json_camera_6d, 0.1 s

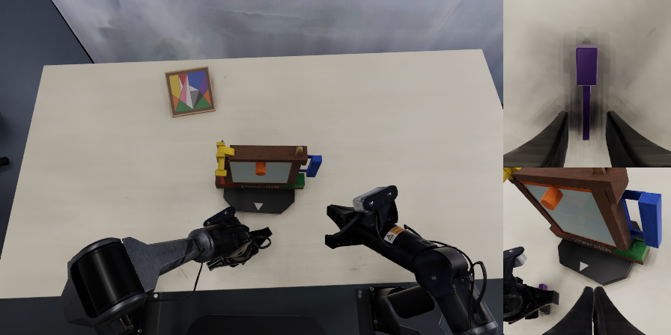R 165 88 699, -55 -27 79, 83 -26 49, 0. L -28 213 875, 0 36 93, 86 -47 18, 25. Camera 907, -1 -37 -93
{"right": {"position": [0.165, 0.088, 0.699], "rotation": [-0.076, -0.927, -0.368, 0.834, -0.261, 0.486], "gripper": 0.000}, "left": {"position": [-0.028, 0.213, 0.875], "rotation": [-0.502, -0.807, 0.311, 0.865, -0.469, 0.180], "gripper": 0.025}}

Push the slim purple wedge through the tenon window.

{"right": {"position": [0.165, 0.088, 0.699], "rotation": [-0.075, -0.927, -0.368, 0.834, -0.261, 0.486], "gripper": 0.000}, "left": {"position": [-0.029, 0.215, 0.877], "rotation": [-0.509, -0.802, 0.312, 0.861, -0.478, 0.174], "gripper": 0.000}}
